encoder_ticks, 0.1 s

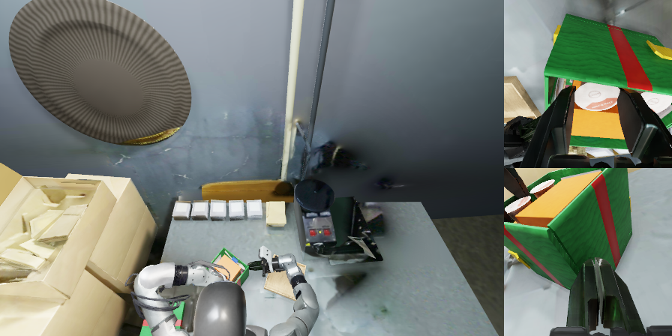R joints -49 -38 40 40 46 -3 75, 288 -55 68, 3 96 -27, 94 -12 -33, 0. L joints -117 55 -105 -32 21 -22 -58, 214 45 113, 22 -9 -97, 46 89 3, 35. Camera -50 -46 1071, 66 -4 -75, -4 -100 1
1488,1615,2501,2502,2577,2011,2900,0,717,2672,856,1689,2292,1796,1384,35

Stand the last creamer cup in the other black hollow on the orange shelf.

1488,1615,2501,2502,2577,2011,2900,0,717,2672,855,1689,2293,1796,1386,48
